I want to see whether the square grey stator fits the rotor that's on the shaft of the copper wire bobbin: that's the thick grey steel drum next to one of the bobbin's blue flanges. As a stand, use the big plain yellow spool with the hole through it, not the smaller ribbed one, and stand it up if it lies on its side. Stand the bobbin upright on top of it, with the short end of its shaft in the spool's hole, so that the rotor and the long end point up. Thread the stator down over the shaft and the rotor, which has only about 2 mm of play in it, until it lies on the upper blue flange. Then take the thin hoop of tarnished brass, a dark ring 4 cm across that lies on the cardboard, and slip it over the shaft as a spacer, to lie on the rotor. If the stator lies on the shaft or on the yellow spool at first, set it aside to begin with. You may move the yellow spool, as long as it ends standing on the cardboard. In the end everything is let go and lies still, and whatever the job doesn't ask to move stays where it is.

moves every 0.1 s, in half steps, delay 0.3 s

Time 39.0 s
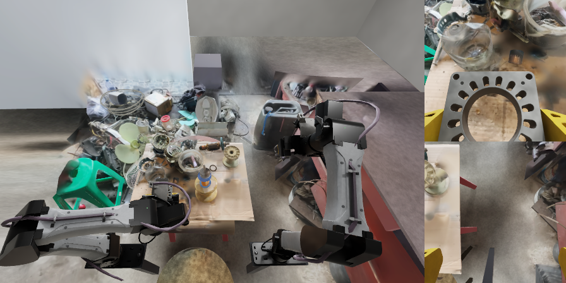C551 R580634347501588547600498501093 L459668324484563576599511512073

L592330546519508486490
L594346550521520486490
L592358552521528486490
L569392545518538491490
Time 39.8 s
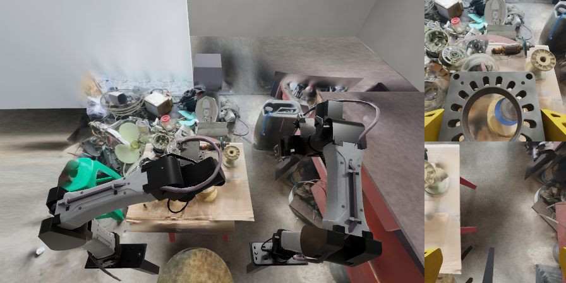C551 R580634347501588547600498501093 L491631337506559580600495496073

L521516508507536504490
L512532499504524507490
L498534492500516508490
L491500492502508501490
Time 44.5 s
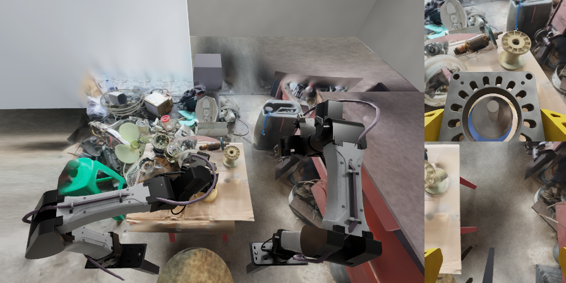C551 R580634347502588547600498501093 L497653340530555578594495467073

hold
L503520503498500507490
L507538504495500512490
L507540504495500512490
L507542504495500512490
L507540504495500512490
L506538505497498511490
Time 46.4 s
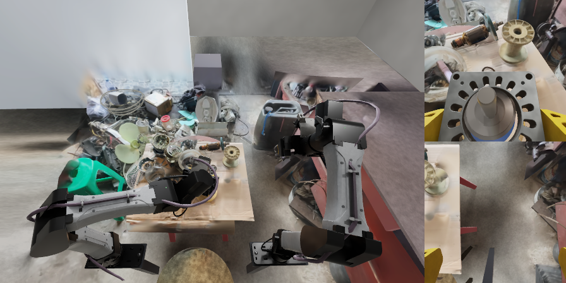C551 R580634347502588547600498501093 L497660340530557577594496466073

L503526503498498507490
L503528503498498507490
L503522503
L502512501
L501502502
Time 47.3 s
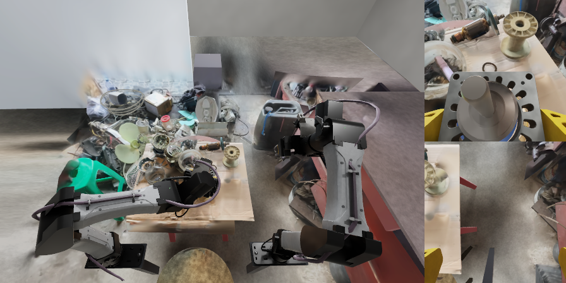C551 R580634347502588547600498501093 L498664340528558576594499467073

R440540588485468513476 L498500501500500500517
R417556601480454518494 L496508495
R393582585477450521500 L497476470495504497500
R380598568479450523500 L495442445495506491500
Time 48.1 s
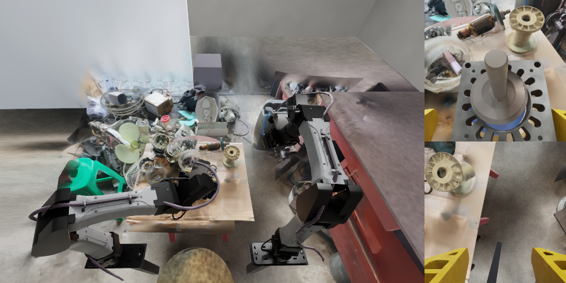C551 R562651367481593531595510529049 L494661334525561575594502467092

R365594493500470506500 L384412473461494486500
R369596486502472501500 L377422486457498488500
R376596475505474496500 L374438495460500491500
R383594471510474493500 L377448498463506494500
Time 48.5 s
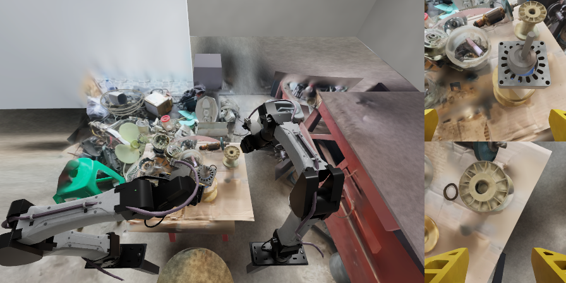C551 R540665372470591530586512549049 L476645326521569569596499472092

R406582469511478488500 L379458506468508497500
R422572468511482487500 L385464512473510500500
R451550483507492490500 L389472526477510500500
R473534493506498492500 L392480537480510502500
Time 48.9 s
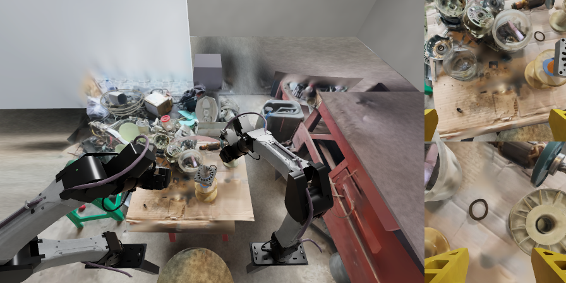C551 R518677369465587534577506564049 L448636329512582556599495487092

R491526498502502493500 L395484549488508503500
R497524497 L395484553495508504500
R496524493494500495500 L408482549503510503500
R493522492495500497500 L421484550507512502500
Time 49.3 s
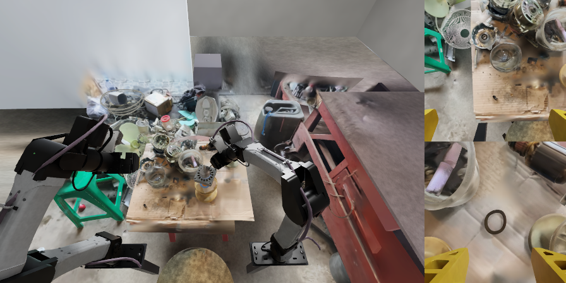C551 R512680369465585539574499567049 L422632336502588548600498501092

R493522492 L448494538504516501500
R493522492495498497500 L467500528501516498500
R493520492495498497500 L490500517501516496500
R496514495 L504494513505516494500
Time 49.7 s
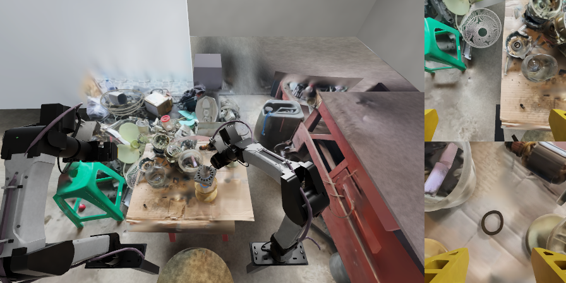C551 R512681369466585539574499567049 L404631343495588547600502507092

R499506496 L514490513507514494500
L513490511507512494500
L513490511505510494500
L513490511505508494500
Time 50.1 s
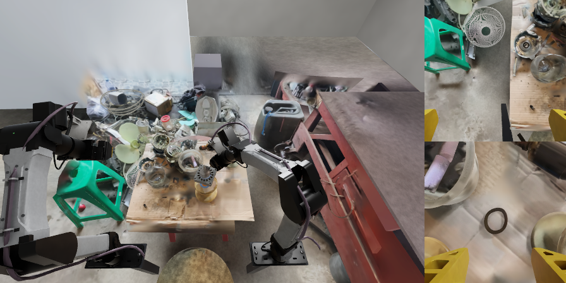C551 R512683368467587537574499568049 L401633344496589545600503504092

L511492509505506494500
L508496506503504495500
L506498505
hold
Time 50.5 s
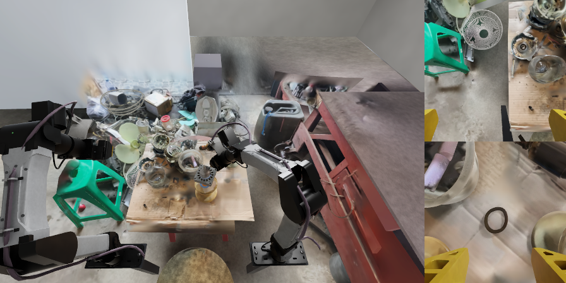C551 R512683368467587537574499568049 L402632345498588547600501501092

hold
hold
hold
R494514502500502500500
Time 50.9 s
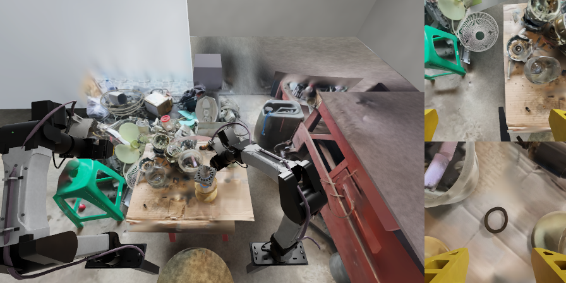C551 R512683368467587537574499568049 L403631345501588548600500499092

R490530503
R487552504
R487568506495504497500
R488576508495504497500
R488576510
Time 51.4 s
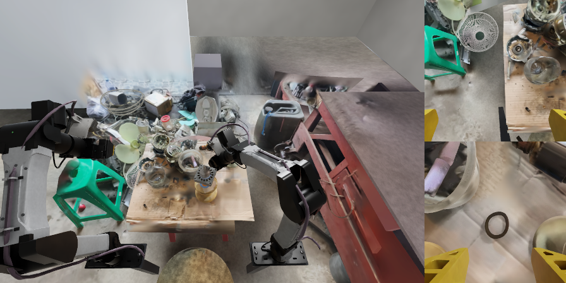C551 R510686369466586539574499568049 L403631345501588548600500499092

R491568511
R493564510
R496548509
R497538505
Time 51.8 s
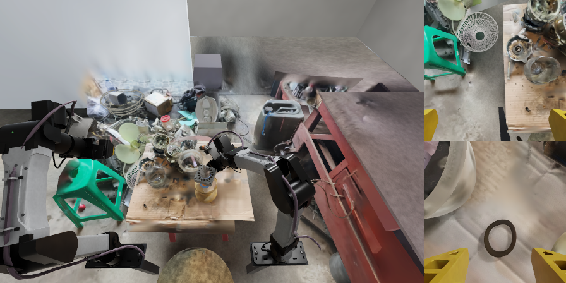C551 R507699371467586538574499567049 L403631345501588548600500499092

R501522502
R501514502
R502508499
R502506499
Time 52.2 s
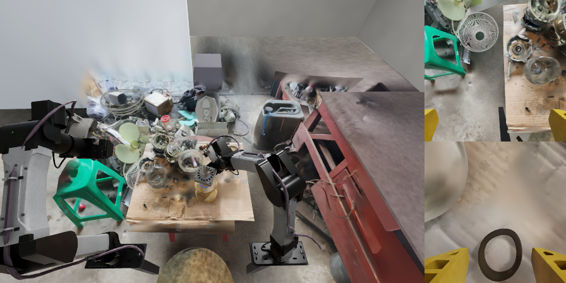C551 R506705372467586538575499567049 L403631345501588548600500499092

R502506499
R502506499
R500506500500500500460
R500504500500500500460
R502502499500500500466
R502502499500500500466
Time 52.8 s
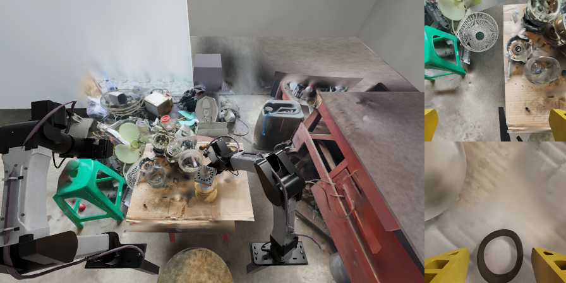C551 R506705372467587538575499566035 L403631345501588548600500499092

R502502499500500500466
R501452512505500503490
R503404524510500507490
R504382522512500507490
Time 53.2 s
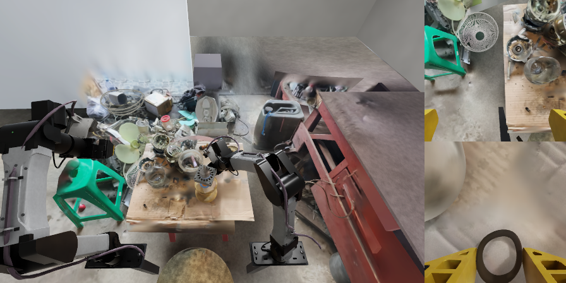C551 R506705372467586538575499566035 L403631345501588548600500499092

R497364526518498511490
R500352527520498513490
R506352521518498511490
R515330516515498510490
R521306515513498511490
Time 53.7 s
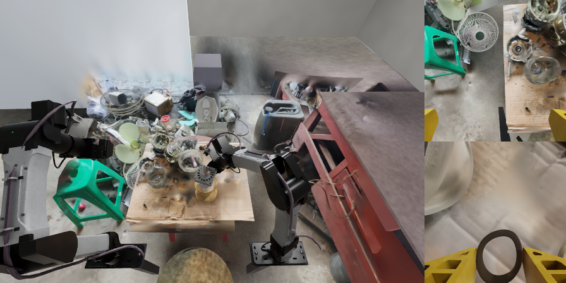C551 R508695370469588536575499566035 L403631345501588548600500499092

R515298516505504511490
R508304514495510510490
R489314497490510509490
R471328486491508511490
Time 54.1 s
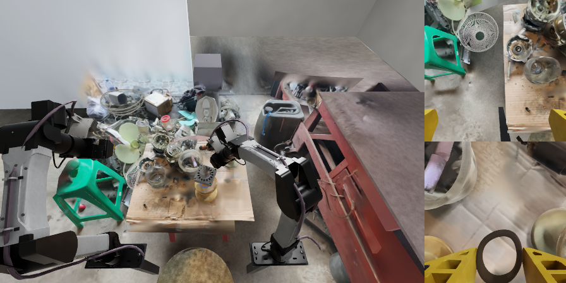C551 R513675368471590532576501565035 L403631345501588548600500499092

R462348463494508508490
R452356443500506506490
R445380418511504509490
R443404404522504510490
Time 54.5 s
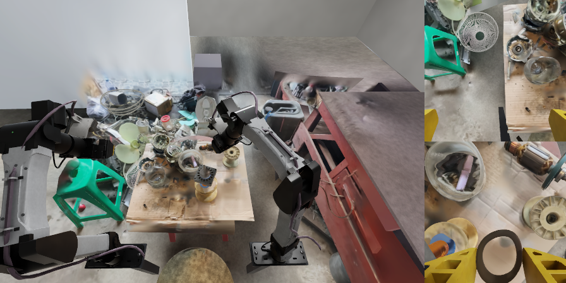C551 R512649364474594524579506561035 L403631345501588548600500499092

R457444402528502509490
R471462408534500511490
R494486435531502508490
R504506455524504503490
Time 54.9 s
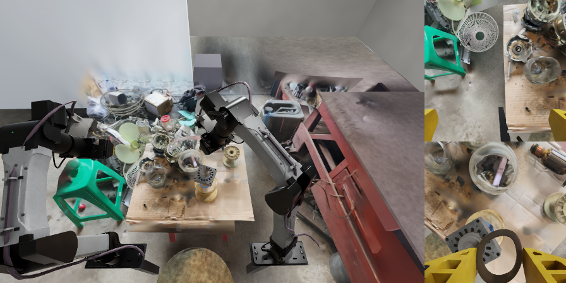C551 R499637349471592527576505565035 L403631345501588548600500499092

R511516482516506499490
R515516494510506499490
R511508503506506498490
R507504502504504499490
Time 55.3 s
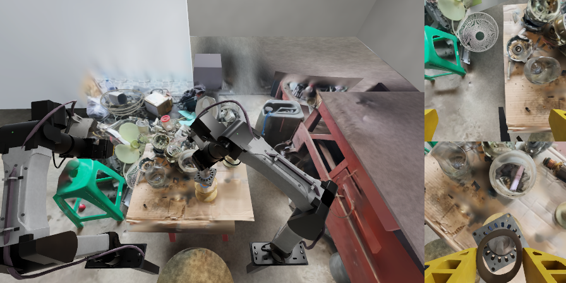C551 R496640339468587537574498567035 L403631345501588548600500499092

R502492501
R504492501
R504488501
R504486501
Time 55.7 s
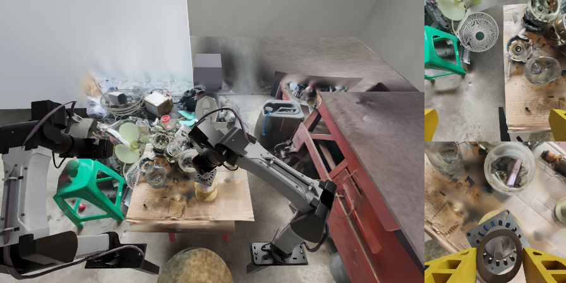C551 R497644340471588538576496565035 L403631345501588548600500499092

R504484501
R504484501
R502484499
R502486499
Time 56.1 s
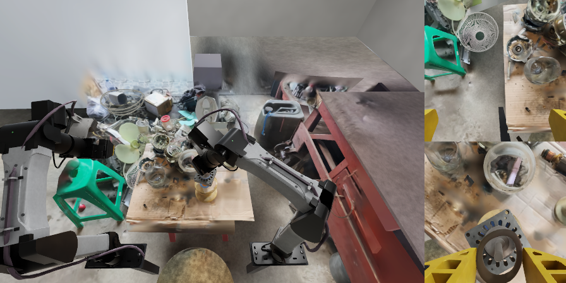C551 R497645340472588538576496565035 L403631345501588548600500499092

R502486499
R501486498
R501490498
R499494498
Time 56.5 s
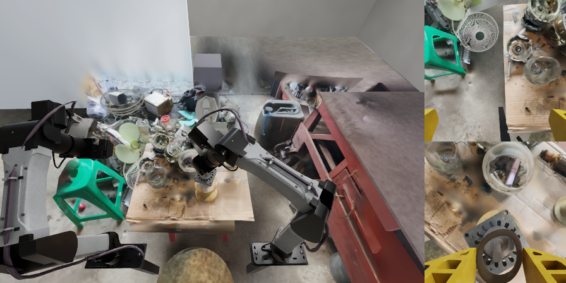C551 R497644340472588539576496565035 L403631345501588548600500499092

hold
hold
hold
R500510500
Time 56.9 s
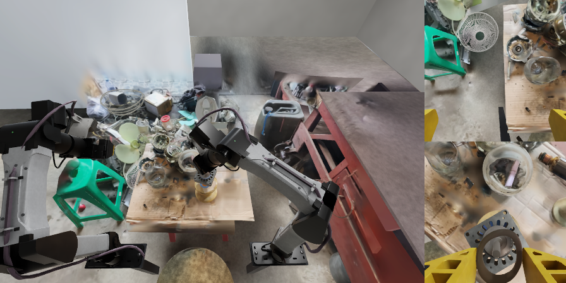C551 R497643340471587540576496565035 L403631345501588548600500499092

R499522498
R503542495
R505556494
R507560496496500495490
R508558500496500495490
R508550498
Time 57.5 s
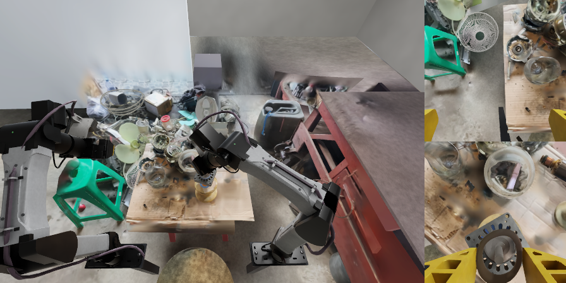C551 R496647340469586541576496565034 L403631345501588548600500499092

R508544498
R510530497
R510520499
R508512500
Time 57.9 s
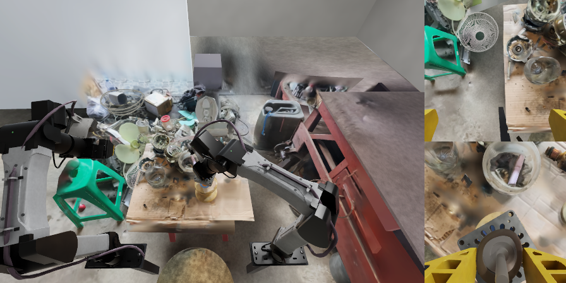C551 R496655340470586540576496565034 L403631345501588548600500499092

R506508500
R506510500
R506510500
R506508500
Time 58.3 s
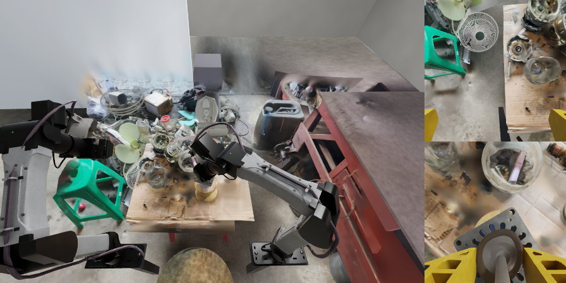C551 R496656340470586540576496565034 L403631345501588548600500499092

R504506501
hold
hold
hold
hold
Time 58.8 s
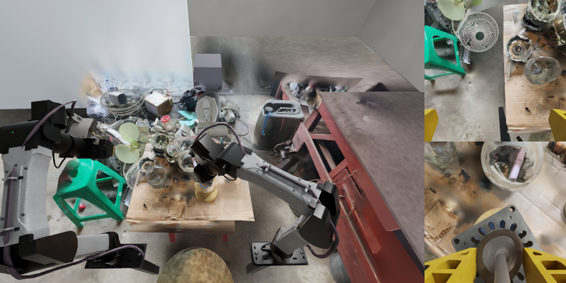C551 R497657339471587540576496565034 L403631345501588548600500499092

R500498500500500500522
R500498500500500500522
R500498500500500500519
hold
hold
